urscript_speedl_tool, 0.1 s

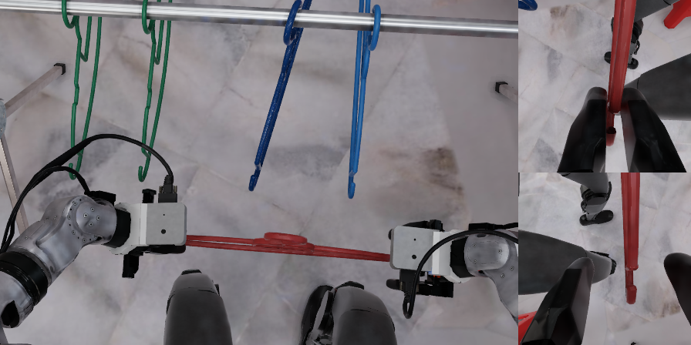R 179 968 82, -61 79 6, 9 0 100, 49. L -107 986 111, 61 79 -4, -2 -3 -100, 8. Camera 1706, 0 98 20, 100 0 0

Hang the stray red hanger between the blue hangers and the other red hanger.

speedl(in_tool([0.001, 0.000, 0.025, 0.00, 0.00, 0.00]), a=5) # right
rq_move(77) # right
speedl(in_tool([-0.002, 0.004, 0.003, 0.00, 0.00, 0.00]), a=5) # left
rq_move(255) # left
